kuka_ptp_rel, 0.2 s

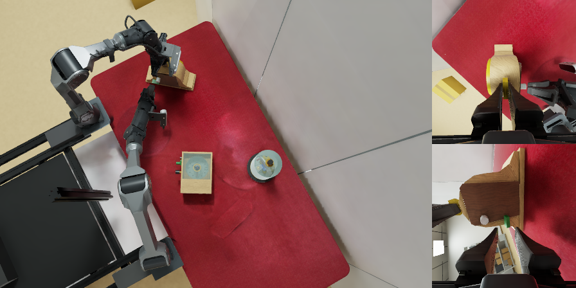R joints 75 144 -95 52 -29 52, 260 281 81, 60 70 -39, -29 -26 -92, 31. L joints 10 101 -74 -9 62 51, 355 321 171, 12 -10 -99, -63 -77 0, 9. Camera 283 -223 1397, 8 14 -99, 88 -48 0

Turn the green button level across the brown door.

R: PTP_REL {A1 0.29, A2 -0.92, A3 1.77, A4 -0.58, A5 -0.61, A6 0.85}
R: GRIP(31.8)
L: PTP_REL {A1 0.00, A2 0.00, A3 -0.01, A4 0.02, A5 0.00, A6 0.11}
L: GRIP(0.0)
